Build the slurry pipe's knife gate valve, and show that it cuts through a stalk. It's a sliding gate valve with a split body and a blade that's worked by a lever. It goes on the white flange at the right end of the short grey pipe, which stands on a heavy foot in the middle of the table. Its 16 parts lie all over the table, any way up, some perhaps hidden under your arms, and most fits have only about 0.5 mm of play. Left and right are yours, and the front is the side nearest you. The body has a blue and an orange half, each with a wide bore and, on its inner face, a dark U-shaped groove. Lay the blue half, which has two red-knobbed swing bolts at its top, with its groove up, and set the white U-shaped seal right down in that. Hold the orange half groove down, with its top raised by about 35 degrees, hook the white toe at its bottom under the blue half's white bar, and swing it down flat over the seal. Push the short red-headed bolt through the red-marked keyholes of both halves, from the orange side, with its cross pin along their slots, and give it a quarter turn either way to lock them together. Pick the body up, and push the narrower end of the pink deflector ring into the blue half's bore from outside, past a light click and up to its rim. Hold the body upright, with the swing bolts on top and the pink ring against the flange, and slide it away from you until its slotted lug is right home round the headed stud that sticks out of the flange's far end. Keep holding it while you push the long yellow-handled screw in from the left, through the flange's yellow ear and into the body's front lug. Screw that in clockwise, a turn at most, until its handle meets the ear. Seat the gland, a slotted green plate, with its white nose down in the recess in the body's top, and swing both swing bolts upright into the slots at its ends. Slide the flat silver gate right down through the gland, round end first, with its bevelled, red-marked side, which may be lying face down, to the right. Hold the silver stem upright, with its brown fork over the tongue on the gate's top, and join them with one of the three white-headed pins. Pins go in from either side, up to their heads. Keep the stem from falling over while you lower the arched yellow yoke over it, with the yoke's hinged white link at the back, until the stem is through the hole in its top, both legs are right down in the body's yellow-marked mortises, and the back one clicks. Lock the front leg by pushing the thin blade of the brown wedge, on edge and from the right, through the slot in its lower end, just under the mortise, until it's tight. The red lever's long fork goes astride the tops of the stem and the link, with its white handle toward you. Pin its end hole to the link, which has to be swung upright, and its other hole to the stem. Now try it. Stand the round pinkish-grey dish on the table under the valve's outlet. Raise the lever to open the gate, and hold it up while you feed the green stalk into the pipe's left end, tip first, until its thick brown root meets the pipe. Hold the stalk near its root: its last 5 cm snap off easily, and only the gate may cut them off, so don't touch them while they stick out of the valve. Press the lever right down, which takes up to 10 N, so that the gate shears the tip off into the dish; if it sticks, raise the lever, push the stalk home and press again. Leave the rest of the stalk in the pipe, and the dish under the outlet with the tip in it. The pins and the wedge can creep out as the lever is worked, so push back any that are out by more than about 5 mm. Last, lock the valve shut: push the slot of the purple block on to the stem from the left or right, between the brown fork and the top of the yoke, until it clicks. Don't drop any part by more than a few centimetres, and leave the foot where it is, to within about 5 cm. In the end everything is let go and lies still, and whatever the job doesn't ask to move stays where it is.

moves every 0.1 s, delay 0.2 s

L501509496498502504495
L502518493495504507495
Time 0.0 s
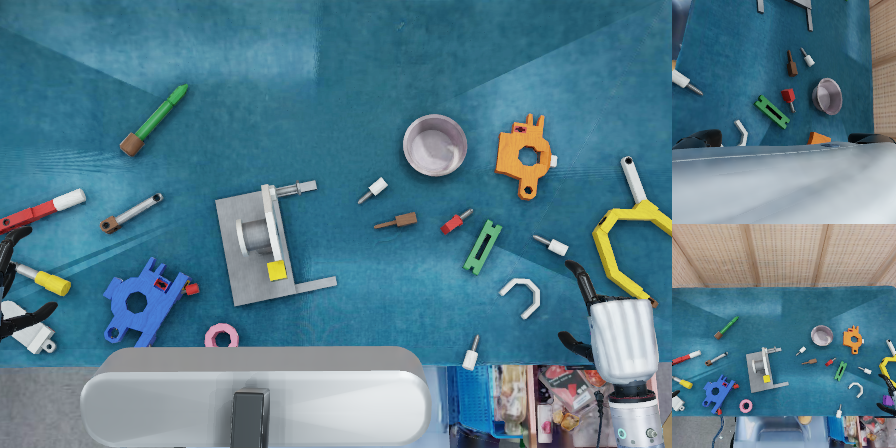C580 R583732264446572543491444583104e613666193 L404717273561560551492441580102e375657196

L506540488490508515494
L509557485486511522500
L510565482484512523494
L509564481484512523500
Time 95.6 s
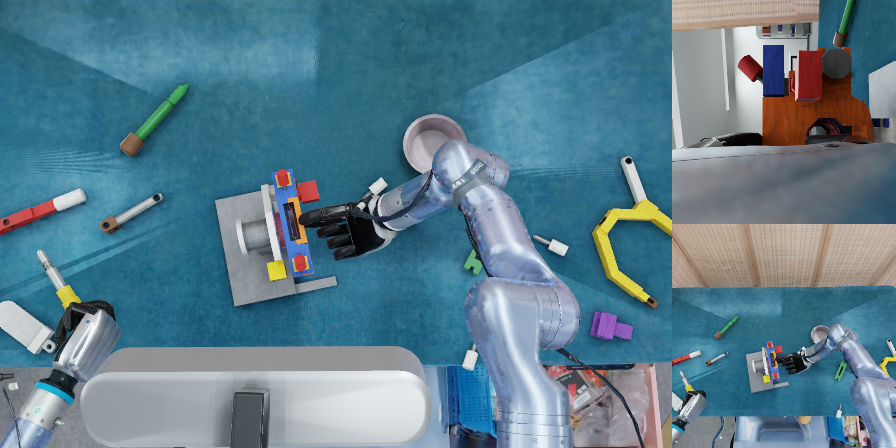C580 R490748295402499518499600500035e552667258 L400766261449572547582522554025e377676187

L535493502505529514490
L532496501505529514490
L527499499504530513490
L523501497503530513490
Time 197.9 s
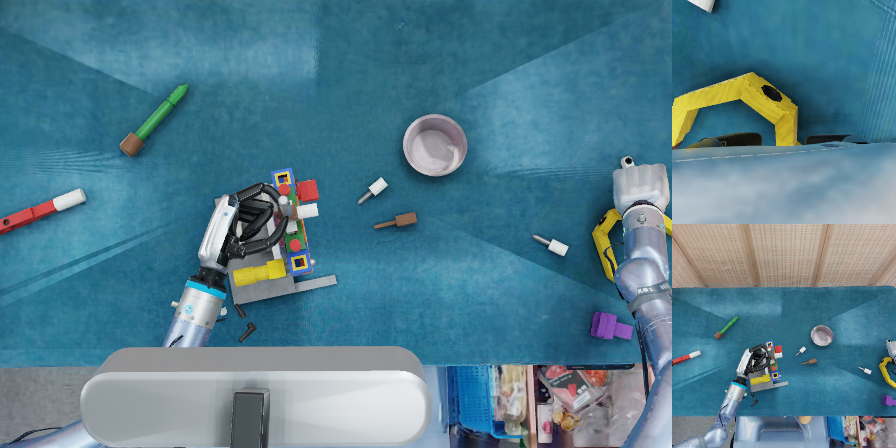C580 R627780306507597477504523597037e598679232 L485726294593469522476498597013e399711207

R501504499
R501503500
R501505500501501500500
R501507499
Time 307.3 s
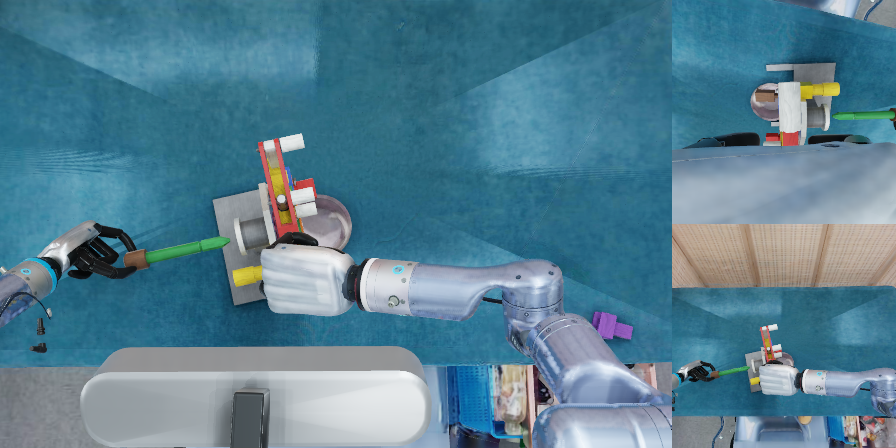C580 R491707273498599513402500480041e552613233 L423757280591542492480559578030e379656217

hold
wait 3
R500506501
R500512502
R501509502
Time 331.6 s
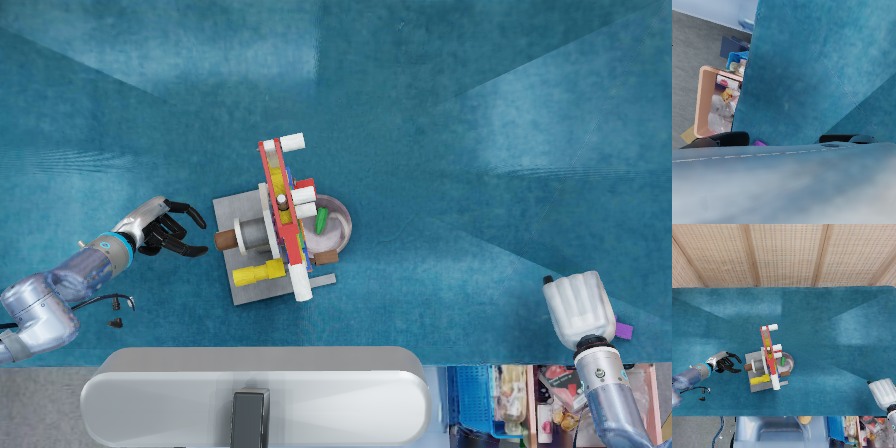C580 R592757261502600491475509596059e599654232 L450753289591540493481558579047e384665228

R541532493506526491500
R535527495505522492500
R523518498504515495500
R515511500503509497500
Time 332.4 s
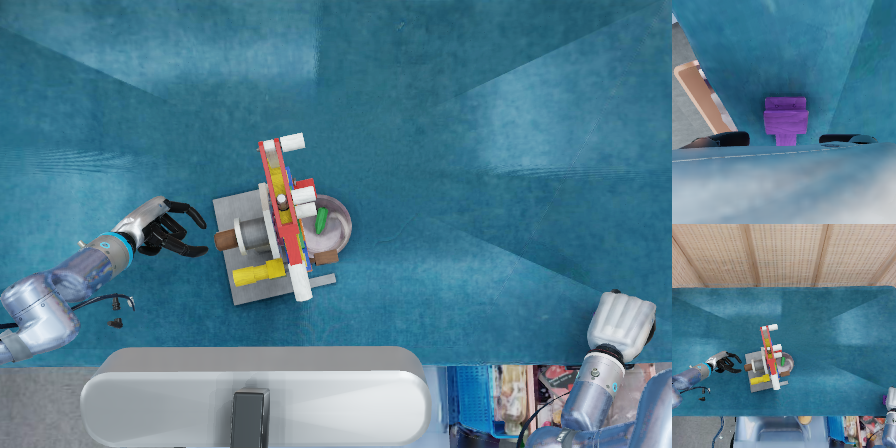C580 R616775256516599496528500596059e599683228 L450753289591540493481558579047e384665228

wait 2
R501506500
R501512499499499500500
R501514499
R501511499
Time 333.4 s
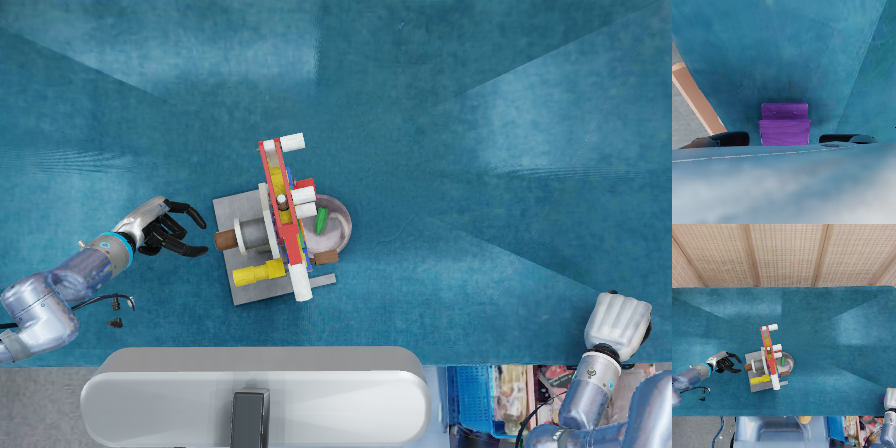C580 R617781256517598495527500596059e598687227 L450753289591540493481558579047e384665228

R500508499
R501508499
R501505499499499500460
R500502500499499500460
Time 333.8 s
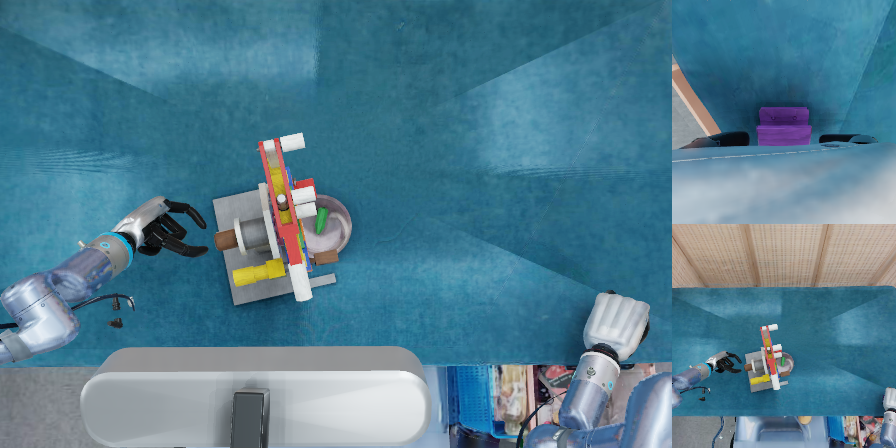C580 R618783256516599495527500596059e598688226 L450753289591540493481558579047e384665228

R500500500500500500461
R500499500500500500466
R501499500500500500466
R500500500500500500466
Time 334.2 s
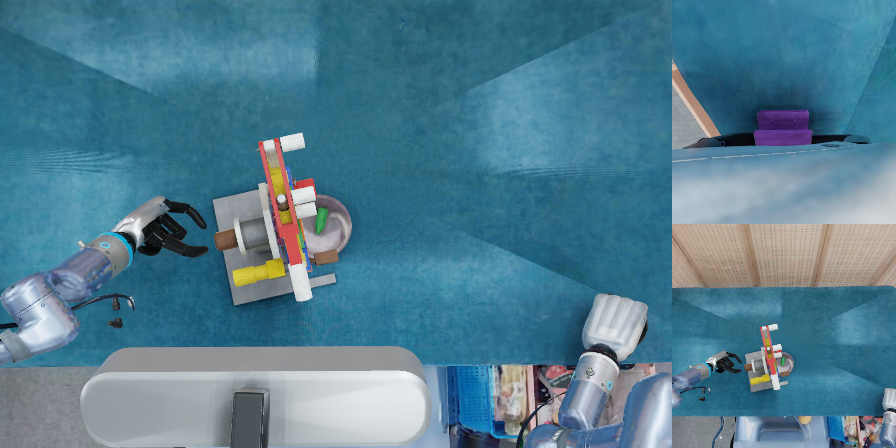C580 R617784256516599495526501597040e598688226 L450753289591540493481558579047e384665227

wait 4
R500495500 L494501493497499499500
R500489500 L488501486495498497500
R501485501 L479497468490494493500
R501485501 L475493454487491489500
R495488501499502504490 L493481449490485482500
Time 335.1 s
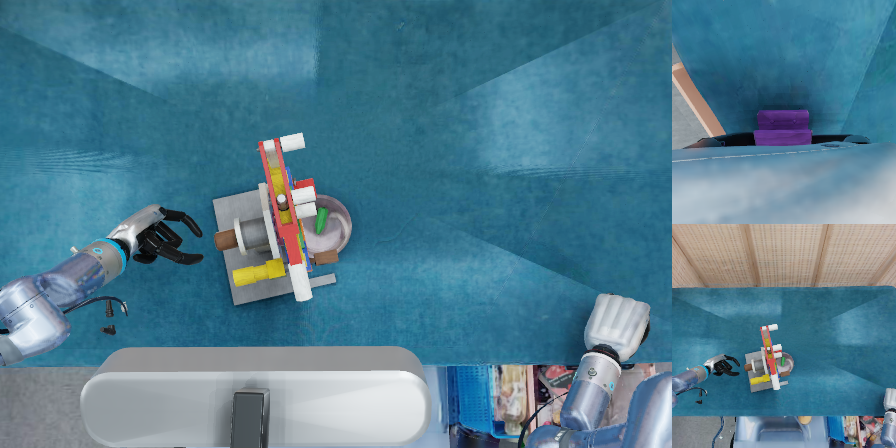C580 R617782256516599495526501597040e599686226 L448753284593537491482563576047e382662224

R490491501498505508490 L514470452495481477500
R478488503496512517490 L529482454496484475496e487516443
R468483505495518524490 L531499458494485475500e492535450
R459480510496520527490 L530516466488487478500
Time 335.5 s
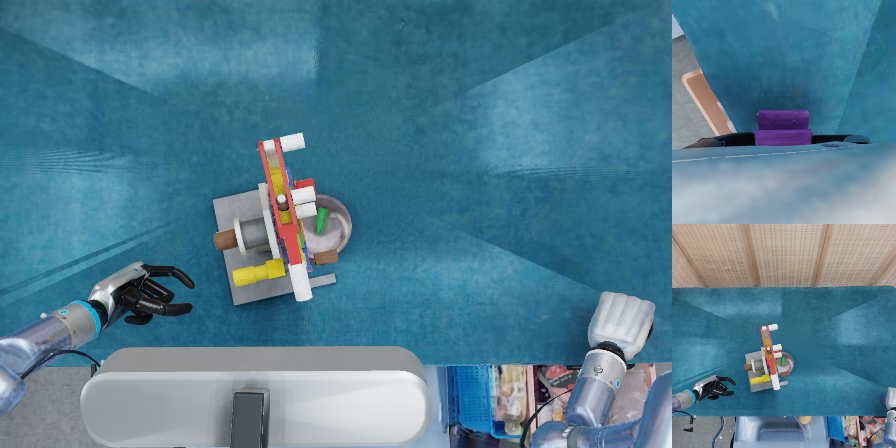C580 R615777255507599491532506595040e600678228 L449746264599511507487575564047e377657207

R455481510496520527490 L525527475484489483500
R451483512497520527490 L527530488480488487500
R449484514498520527490 L534530492479489489500
R445486514497520527490 L540524498483493493500
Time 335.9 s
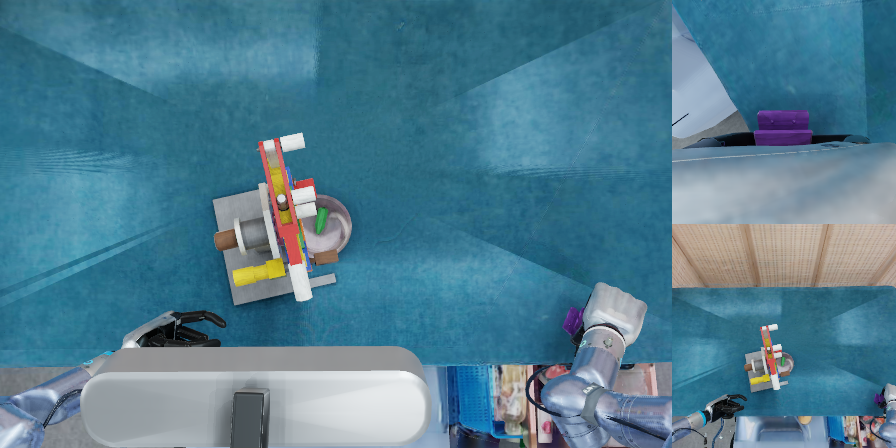C580 R600771257468594488552528580040e600658231 L459752252595486527499588547047e376671198

R443488514497520526490 L543517504482491495500
R441490515497520526490 L549508514485490498500
R442492513496521526490 L554503517485489499500
R442493511495521525490 L552498518488491499500
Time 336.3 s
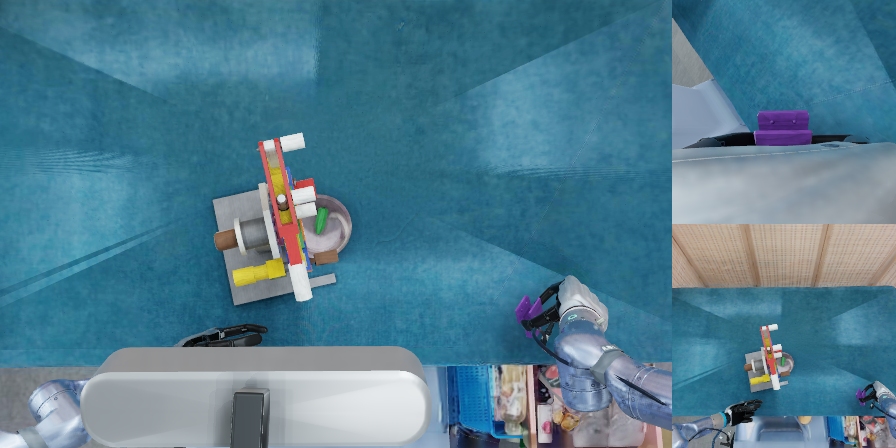C580 R577766261433574499559554561040e597647233 L475761253587487548503598520047e382690202

R443494509494521525490 L547496517490492500500
R443496507494522524490 L532497513493494501500e533528516
R444496507494523523490 L521497508497497500500e524519508
R444497506494523523490 L507501504
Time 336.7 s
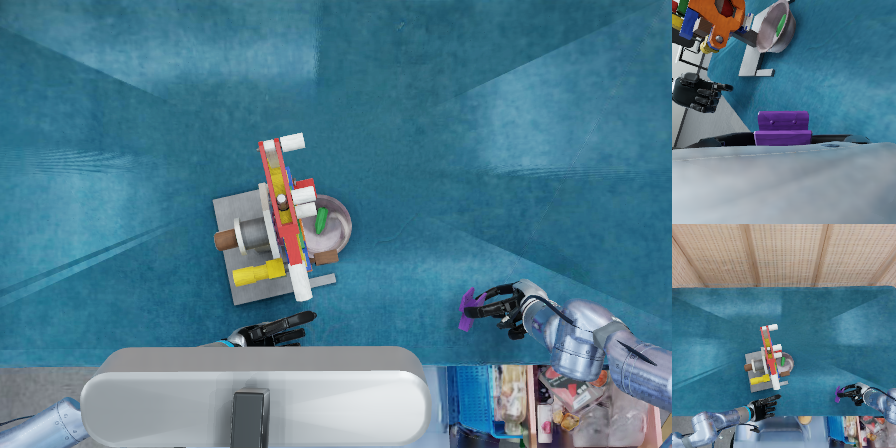C580 R554764264414547518551578537040e594646235 L494761260579496562503600503047e395706210

R445497506494524523490 L503500502
R446497507494523523490
R446496507495522524490
R454496507496520521490
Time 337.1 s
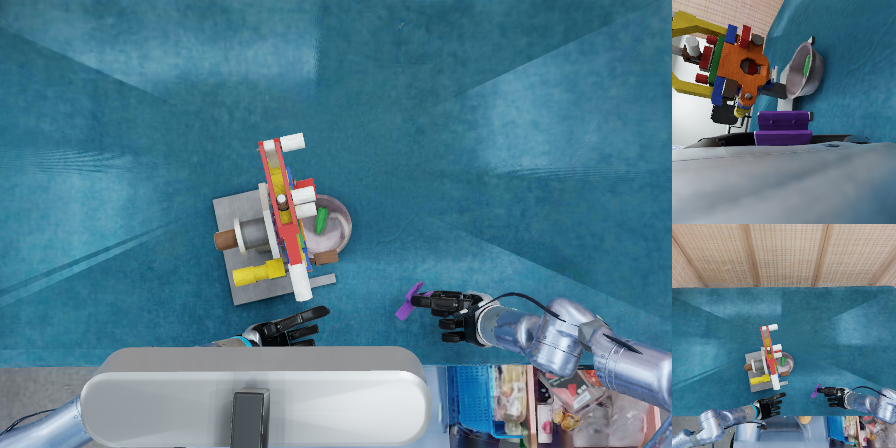C580 R532762267414522546531594514040e596655236 L498761261577497564504600500047e400710211

R461496506496516518490
R473497504497510512490
R484498504498507508490
R494499503500503503490
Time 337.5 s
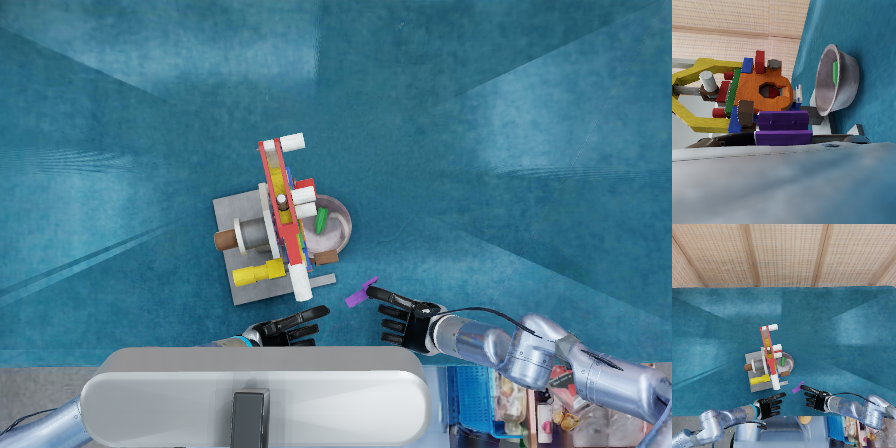C580 R515761269426504567507600502040e599671232 L498761261577497564503600501047e400710211

R498499502
hold
hold
hold
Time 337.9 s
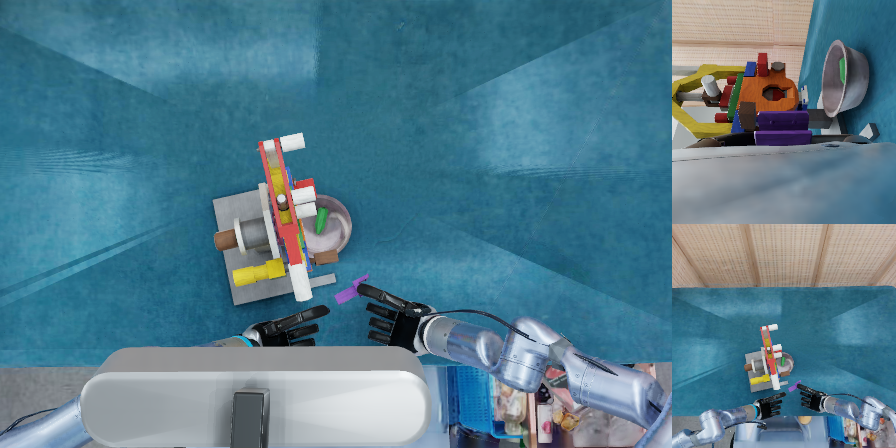C580 R512761270428501570502600501040e599675231 L498761261577497564503600501047e400710211

hold
L504500503
L509500507
L511500508501500500500
L509500506
L507500505501499500500
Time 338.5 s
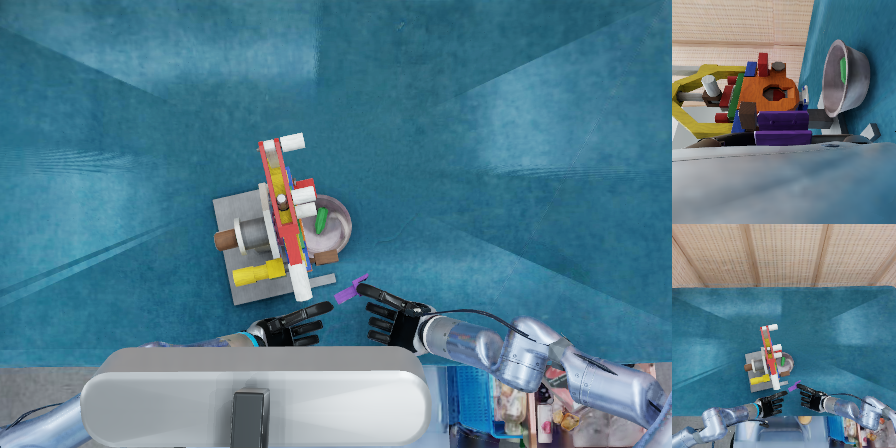C580 R512761270428501570502600501040e599675231 L500761263577497564503600501047e402711213

L504500503
L504500502
L504501503
L506500505501500500500
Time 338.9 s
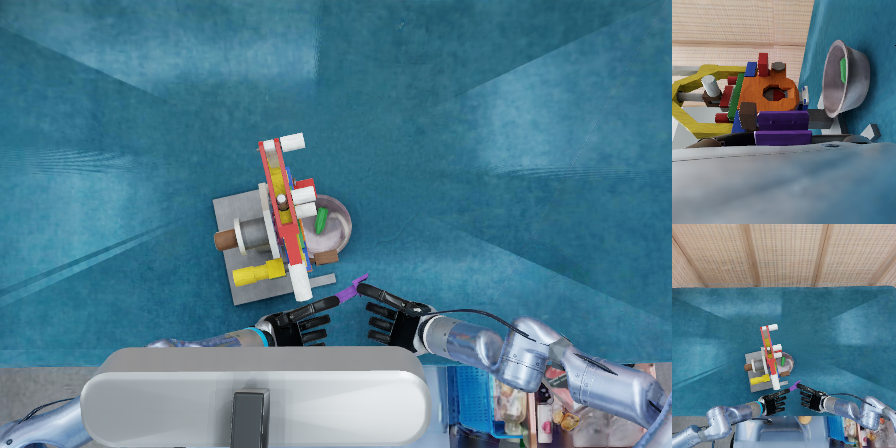C580 R512761270428501570502600501040e599675231 L502761265576496565503600502047e405712215

L506500504
L504500502501500500460
L501500500501500500460
L500500500500500500481
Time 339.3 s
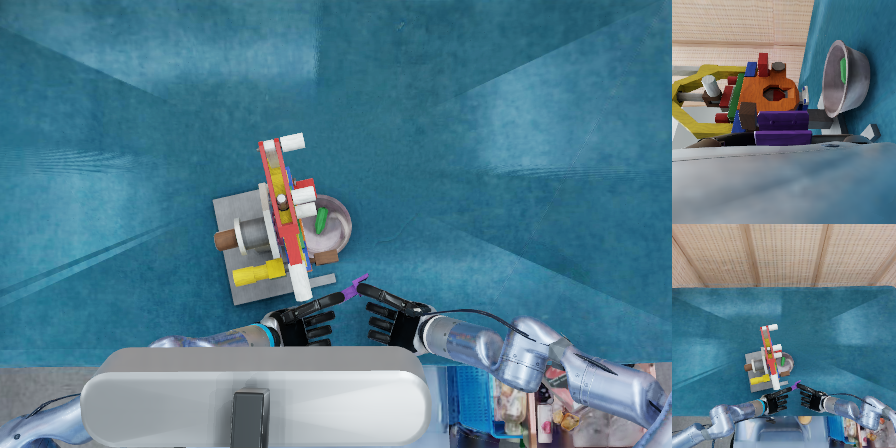C580 R512761270428501570502600501040e599675231 L504761266576496565503600503034e406713216

L500500500500500500484
L500500500500500500484
L500500500500500500484
hold
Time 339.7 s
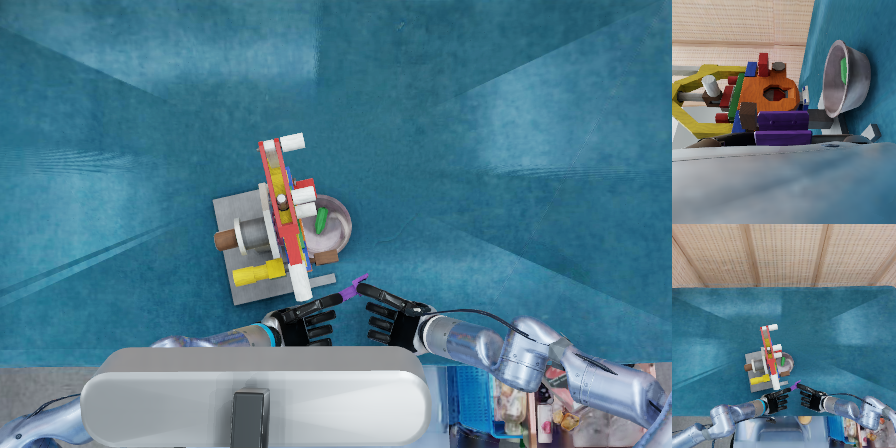C580 R512761270428501570502600502040e599675231 L504761267576496565503600503021e407713216

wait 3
R500501499500501500532
R500501499500500500532
R500501499499500500526
R500500501500500500506
hold
hold
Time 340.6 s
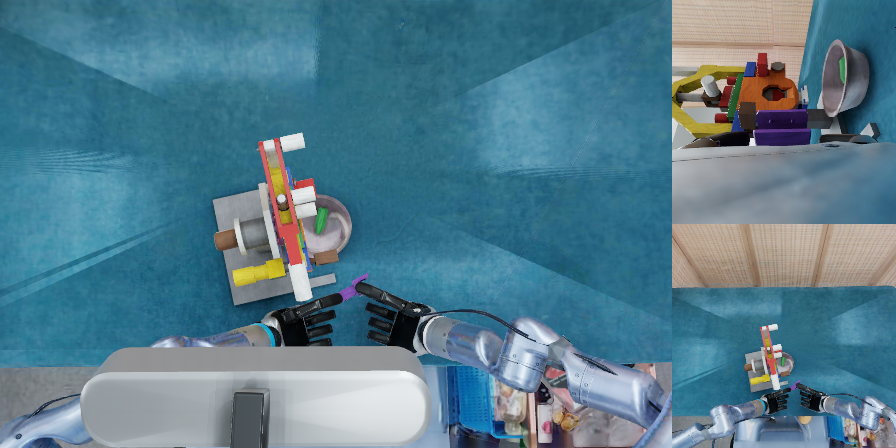C580 R512761270428501570502600501059e599675231 L504761267576496565503600503021e407713216

hold
R506500494
R512500488
R516500483
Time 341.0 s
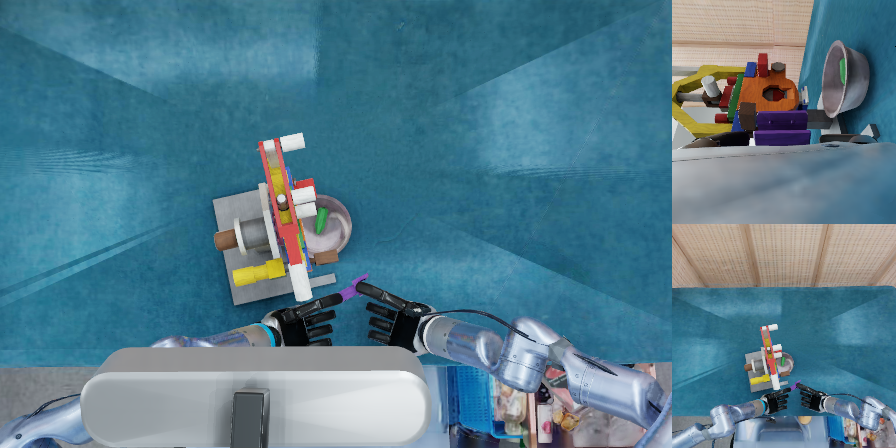C580 R512761270429501570502600501059e600675230 L504761267576496565503600503021e407713216

R515499483
R509499489
R503499496
hold
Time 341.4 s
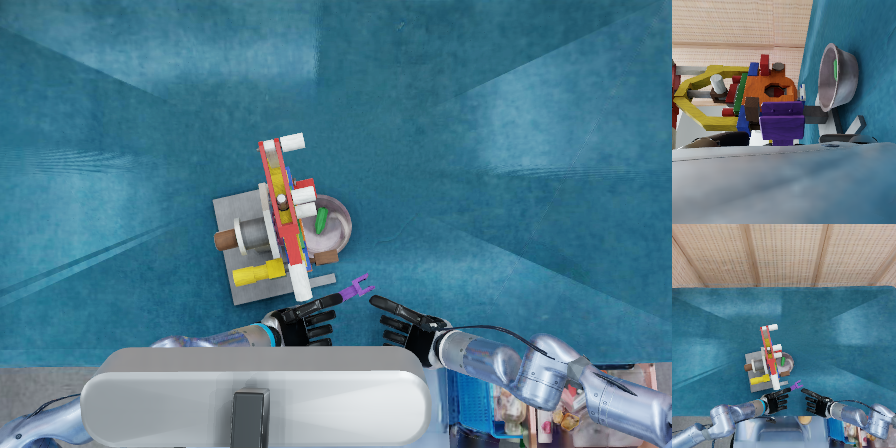C580 R518761265429501570502600501059e603673225 L504761267576496565503600503021e407713216

hold
hold
L491495496501503499490
L483491491501505499490
L462482484502508498490
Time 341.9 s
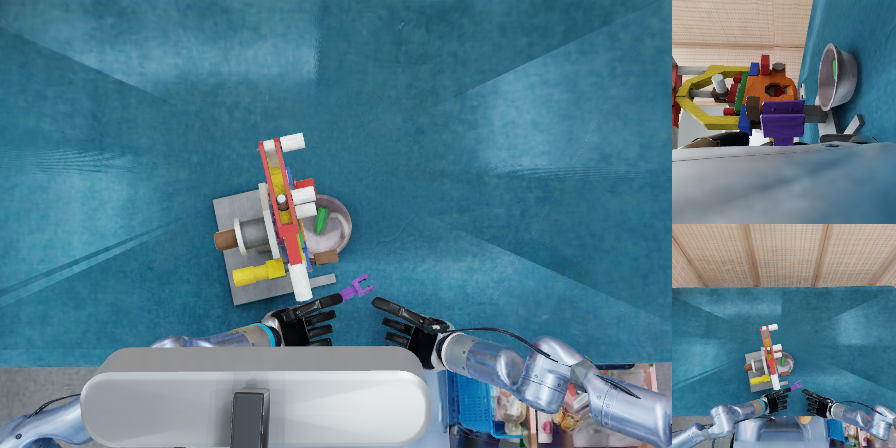C580 R519761264429501570502600501059e604673225 L504761266577495564503600503021e405712215

L448473478503512497490
R498495503503497499490 L440470482501510497490
R497489507507495497490 L443468485500508496490e462454471
R494476516515489494482 L447463501497504495490e475461479
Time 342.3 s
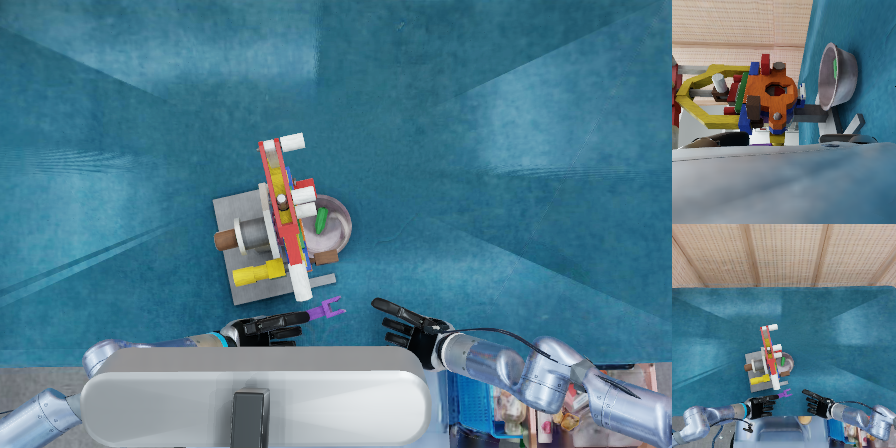C580 R518760264428500569503600502059e604672225 L489752258586490550507600507021e390700210

R491466523521485492486 L449460515494501495490
R488462526524483492483 L453455528497502496490
R486462525524482492489 L456455532499504497490
R485462525524483493482 L477463546500503503490
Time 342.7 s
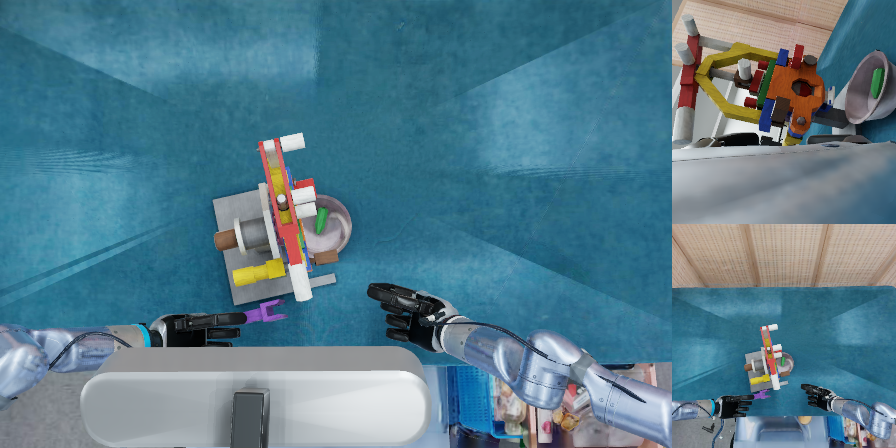C580 R515750271417493555509596525036e603669226 L468737260589486543514599503021e380684206

R484462526524483493488 L496473557499502509490
R482463526524483493485 L514482553499502510490
R480462529524483492491 L520491546498500510490
R476465531524483492500 L516498528499500508490
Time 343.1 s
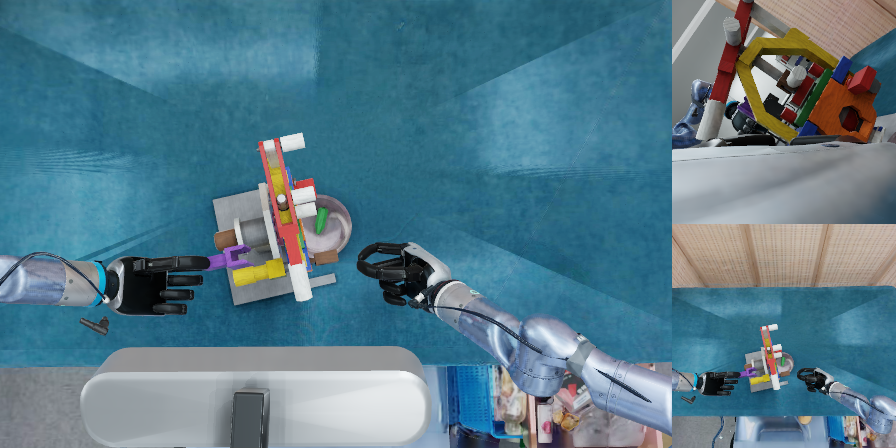C580 R509736280405488529507581558007e601662230 L460724279591492541508600501021e382674220

R473467532524482492500 L510499518500500506490
R474473527520484494500 L503501508499500503490
R476479524517487495500 L501500503
R484488516511492496500 L499502499
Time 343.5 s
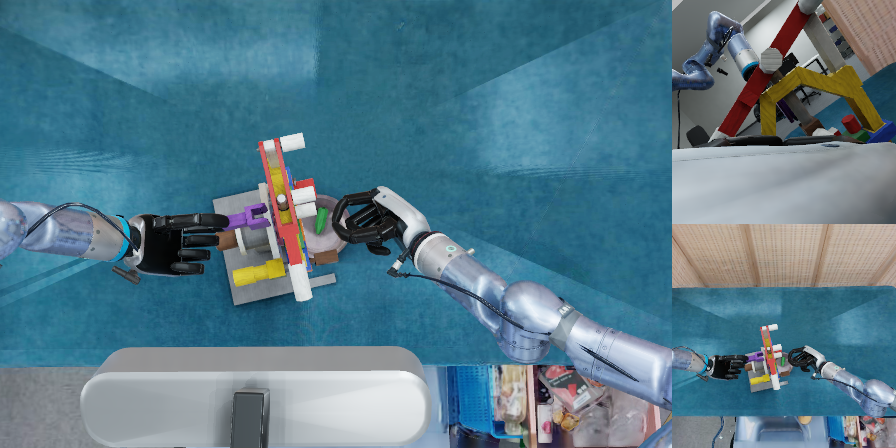C580 R499722291400494500496557582000e595655237 L466723290591501542499600499021e389669234

R489492510507495498500
R496498505503498499500
R499500503
hold
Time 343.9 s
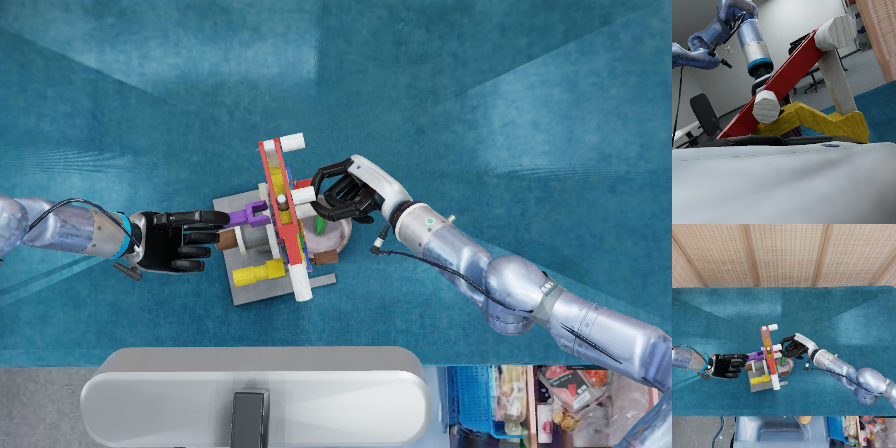C580 R493717296401499488489545589000e590653242 L466723291591502542499600499021e390668235

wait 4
R497500500 L501500501
R493500499 L503500502501500500490
R492499499 L505500502
R491499498 L505500502501500499490
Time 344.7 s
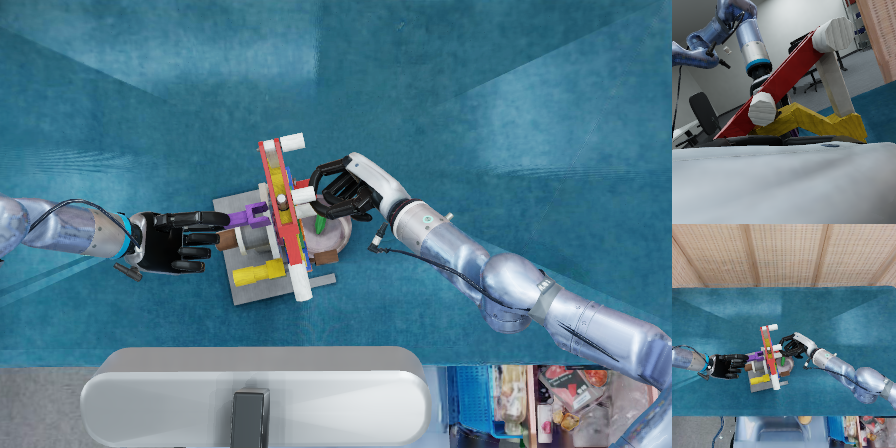C580 R492717297401500488489544589000e589653242 L466723290591502542499600499021e390669235

R493499499 L504500502
R493499498500499501500 L502500501
R493499499
R495499500
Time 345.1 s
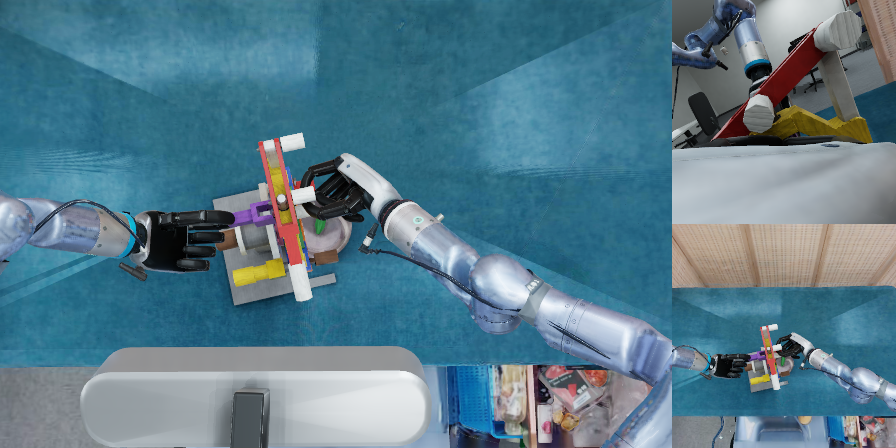C580 R489717297401499488489544589000e588654244 L467723291591501542500600500021e390669235

R497498500
hold
hold
hold
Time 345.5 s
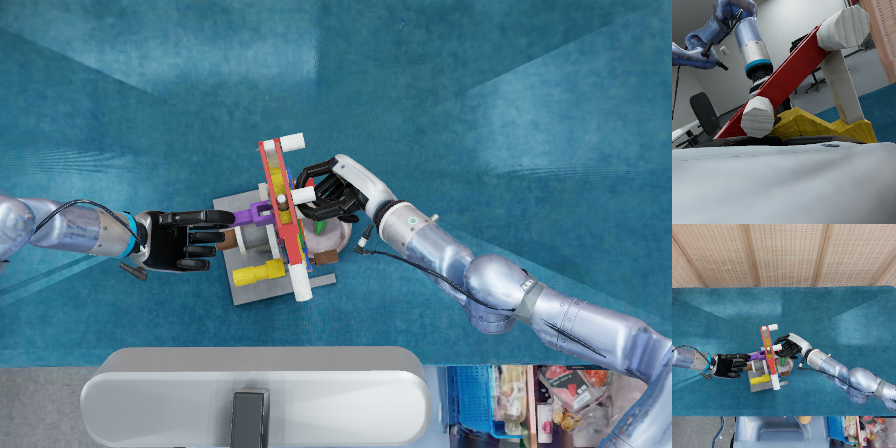C580 R488717296401499488488544589000e587655244 L467723291591500542500600500021e390669235

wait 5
L501500500500499500490
L503500501
L504500501
L505500501
L506500501
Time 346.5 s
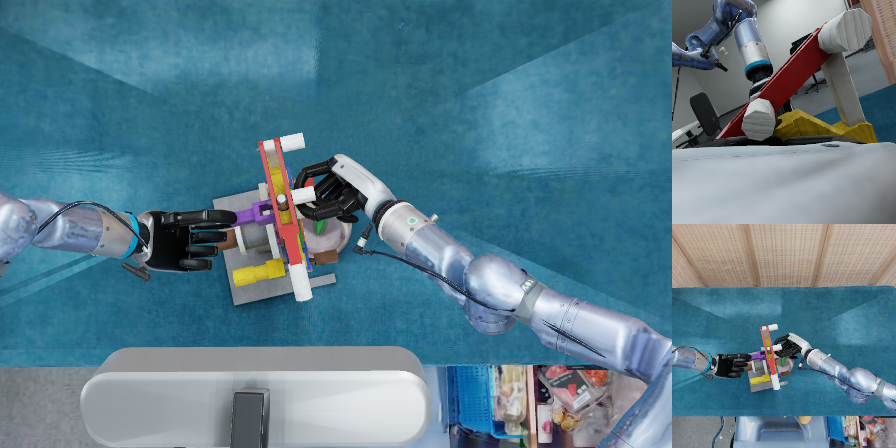C580 R487717296401499488488544589000e587655244 L468723291590500543500600500021e390669236

L506500501
L506500501
L506500501
L507501501
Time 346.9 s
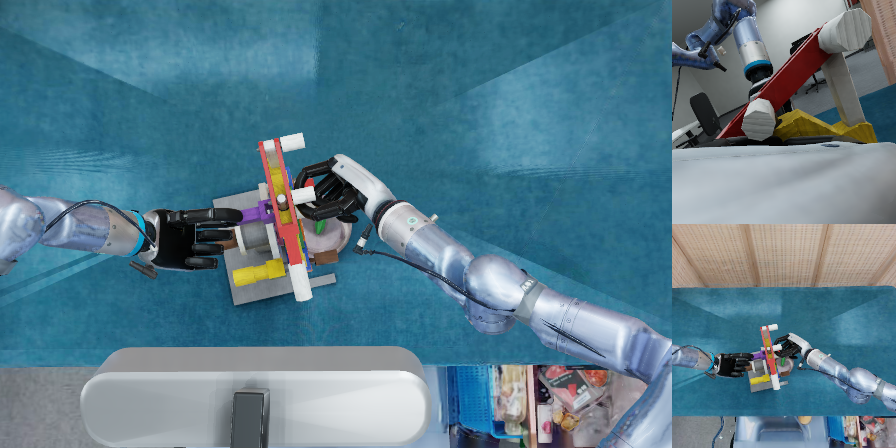C580 R487717296401499488488544589000e587655244 L470723292590500543500600500021e391669237

L506500501
L505499500
L503499501
L503499501
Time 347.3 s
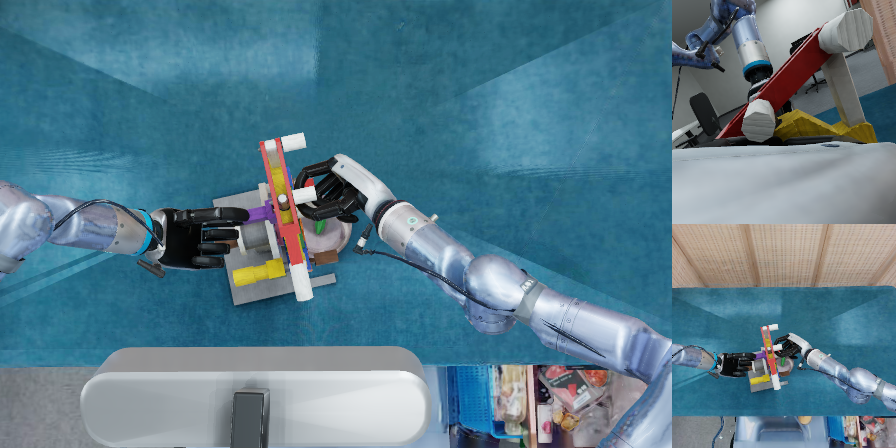C580 R487717296401499488488544589000e587655244 L472723292590501543499600500021e392669238

L503499501
L503499501
L503500501
L503500501
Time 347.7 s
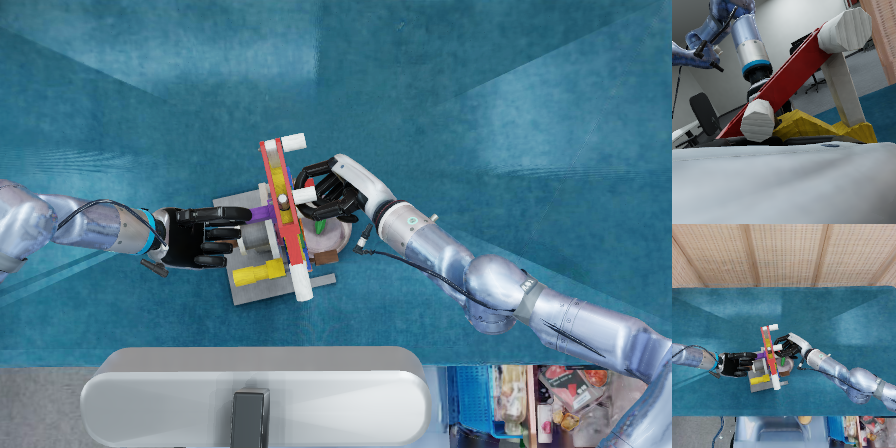C580 R487717296401499488488544589000e587655244 L473723292591501543499600500021e392669238

L503500501
L503500501
L503500501
L503500501
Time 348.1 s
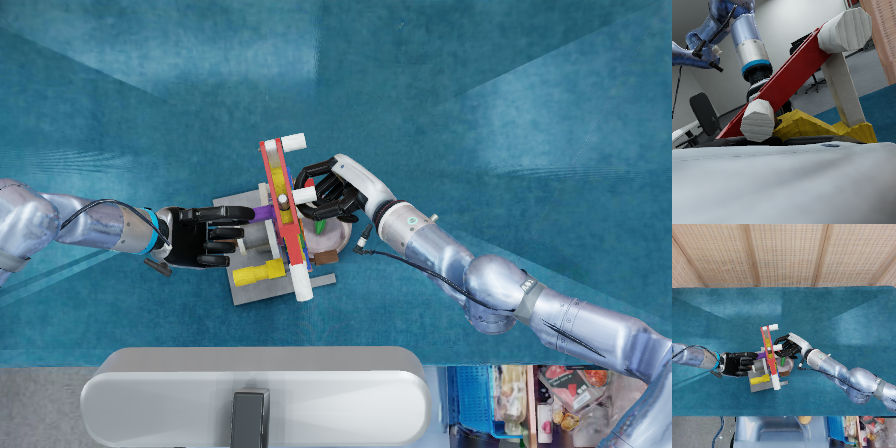C580 R487717296401499488488544589000e587655244 L474723292591501543499600500021e393669239

L503500501
L503500501
L502500501
hold
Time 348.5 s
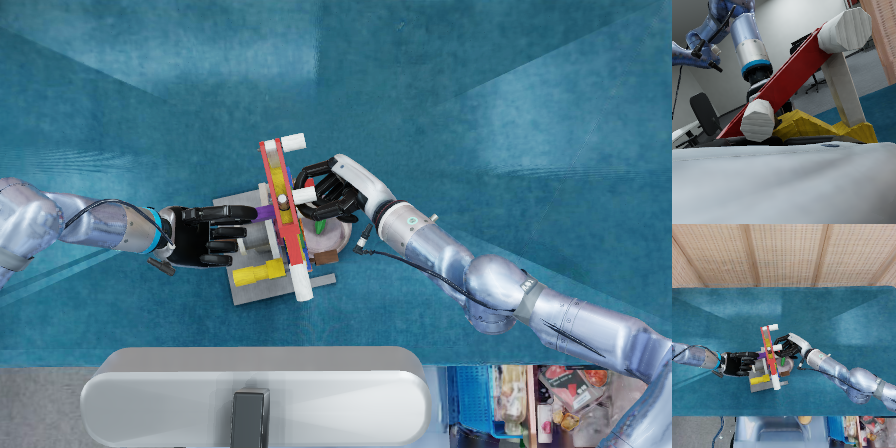C580 R487717296401499488488544589000e587655244 L475723293591501543499600500021e393669239

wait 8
L502499500500500499531
L502499500500500499531
L502499500500499499520
L500500500500500500506
hold
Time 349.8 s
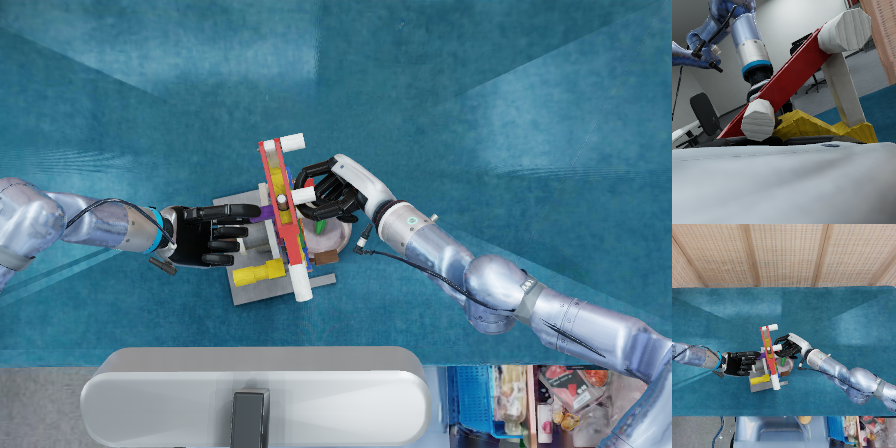C580 R487717296401499488488544589000e587655244 L476723293590500543500600500038e393669239

hold
hold
hold
hold
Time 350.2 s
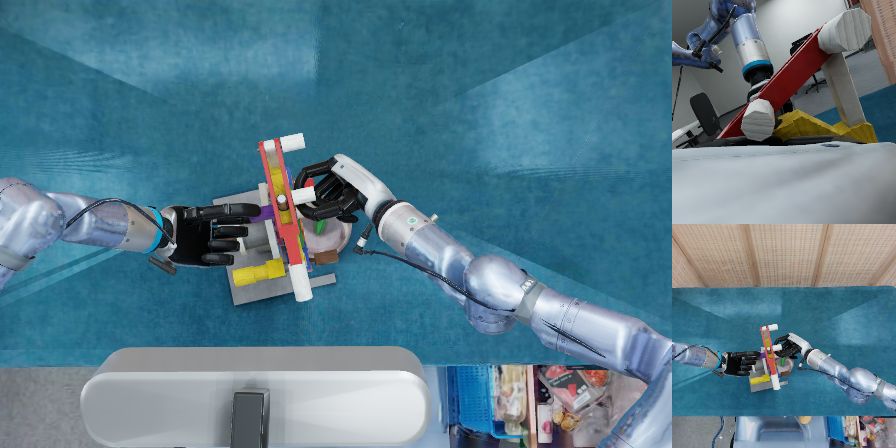C580 R487717296401499488488544589000e587655244 L475723293590500543500600500040e393669239

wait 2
R509500502 L492500496
R517500504 L484500493
R524502507 L478500492
R524502507 L479499492
R525500502500500500520 L477498492500499500508
R526498497500500499520 L475497493500499500508
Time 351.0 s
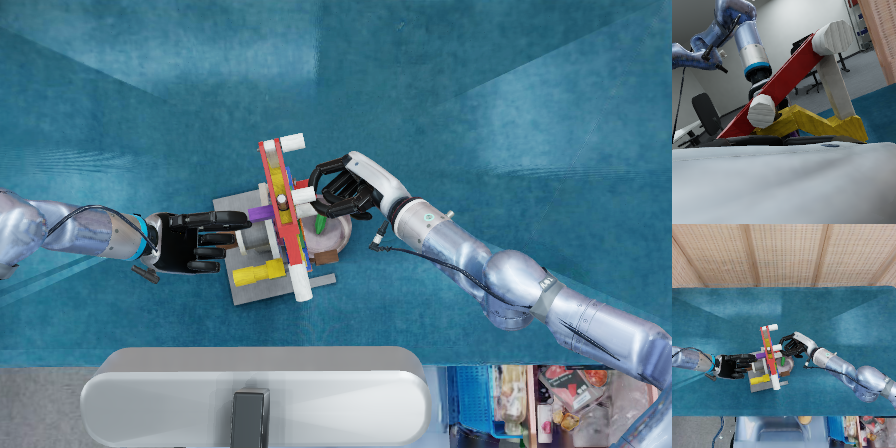C580 R493717297401498487488544589000e590653241 L470723290591500542500600500040e390669235

R536496492500500499534 L465496490500499500510
R544494488500500500524 L457494488500499500508
R537497492500501500533 L463496491499498500510
R522497495500500500524 L477497495499498500508
